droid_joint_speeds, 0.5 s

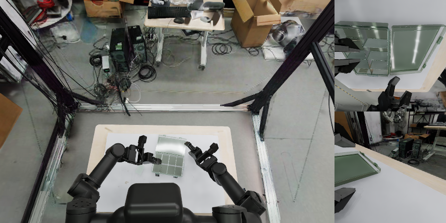R joints -12 -37 42 -74 -120 14 -4, 452 -171 60, 62 53 -58, -44 -38 -82, 80. L joints -24 26 -39 -73 93 64 13, 346 20 86, -4 -71 -71, -4 -71 71, 14. Camera 45 -39 1329, 47 1 -88, 2 -100 0

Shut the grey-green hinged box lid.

[-0.05, 0.08, 0.04, 0.15, 0.04, 0.01, 0.07, 0.25, -0.05, -0.08, -0.10, 0.19, -0.21, -0.09, -0.24, 1.00]
